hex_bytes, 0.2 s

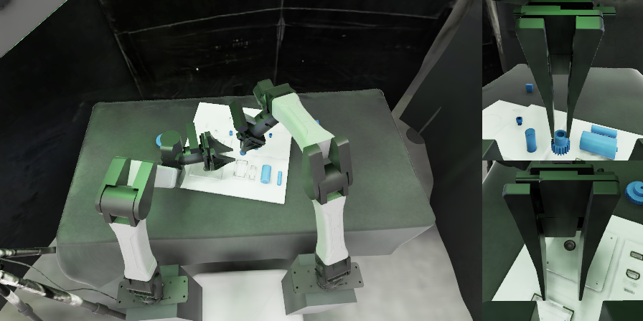R -6 779 509, -69 71 -16, -23 -1 97, 12. L -50 798 497, 97 4 22, 22 0 -98, 36. Camera 889, -2 86 51, 100 2 0

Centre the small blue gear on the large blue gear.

8048007FE800800800EDD806806867800800800801
